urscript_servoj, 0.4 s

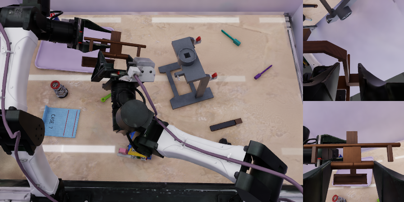R joints 66 106 81 45 57 11, 347 99 342, 98 10 16, 17 -87 -46, 70. L joints -2 118 126 -75 60 -74, 419 134 314, 18 -86 -47, 80 -15 58, 31. Camera 1 -10 907, 37 3 -93, 2 -100 -2
servoj([1.1454, 1.8548, 1.4182, 0.7860, 1.0034, 0.1834]) # right
rq_move(46) # right
servoj([-0.0341, 2.0552, 2.1952, -1.3120, 1.0483, -1.2909]) # left
rq_move(162) # left

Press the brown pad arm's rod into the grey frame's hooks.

rq_move(168) # right
servoj([-0.0343, 2.0761, 2.2176, -1.3388, 1.0457, -1.2798]) # left
